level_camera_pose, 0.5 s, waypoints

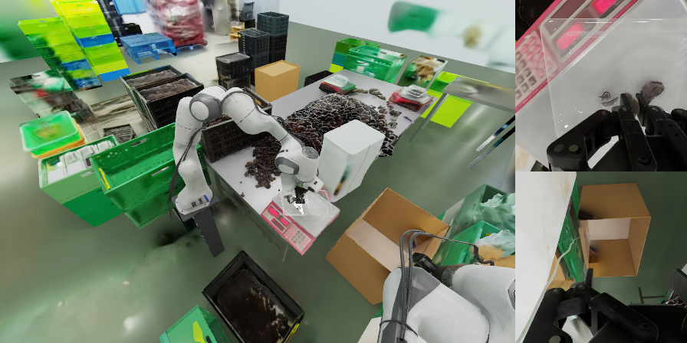R 491 595 138, 37 88 31, -60 -2 80, 87. L 210 850 562, 0 100 0, -2 0 100, 13. Camera 994, 0 74 67, 100 0 0
R623649285537588531440498580087 L552713391500600500498500600013

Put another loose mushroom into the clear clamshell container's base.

L553713390501600499498501600013
